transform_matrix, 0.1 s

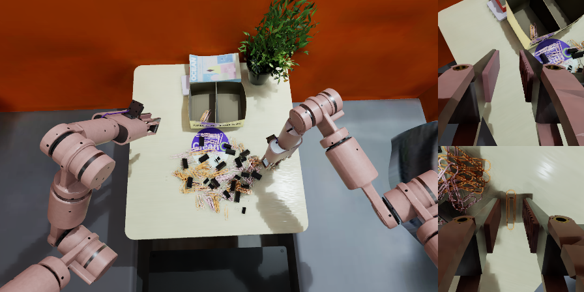R 472 -171 20, -1 0 -100, 41 -91 0, 22. L 545 173 209, 48 -27 -83, -48 -88 1, 20. Camera 207 23 943, 33 -3 -94, -3 -100 2
right matrix: 0.911 0.412 -0.005 0.472 0.412 -0.911 -0.002 -0.171 -0.006 0.000 -1.000 0.020; gripper: 0.022
left matrix: 0.732 -0.479 0.484 0.545 -0.395 -0.878 -0.272 0.173 0.555 0.008 -0.832 0.209; gripper: 0.020

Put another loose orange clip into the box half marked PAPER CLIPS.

right matrix: 0.911 0.413 -0.012 0.471 0.413 -0.911 -0.004 -0.170 -0.013 -0.001 -1.000 0.019; gripper: 0.021
left matrix: 0.733 -0.478 0.484 0.545 -0.394 -0.878 -0.272 0.173 0.555 0.009 -0.832 0.209; gripper: 0.022
